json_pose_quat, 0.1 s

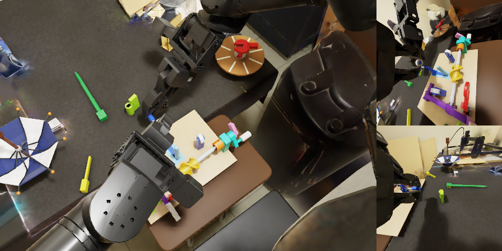R 490 57 80, -5 71 -70, 1 -70 -71, 13. L 431 58 121, 52 -41 -75, -2 87 -49, 24. Camera 134 182 787, 35 -24 -91, -58 -82 0
{"right": {"position": [0.490, 0.057, 0.080], "rotation": [0.386, -0.922, -0.015, 0.022], "gripper": 0.013}, "left": {"position": [0.431, 0.058, 0.121], "rotation": [0.259, -0.080, 0.931, -0.243], "gripper": 0.024}}

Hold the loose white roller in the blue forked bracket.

{"right": {"position": [0.489, 0.056, 0.079], "rotation": [0.385, -0.923, -0.016, 0.021], "gripper": 0.000}, "left": {"position": [0.428, 0.057, 0.106], "rotation": [0.256, -0.079, 0.933, -0.242], "gripper": 0.000}}
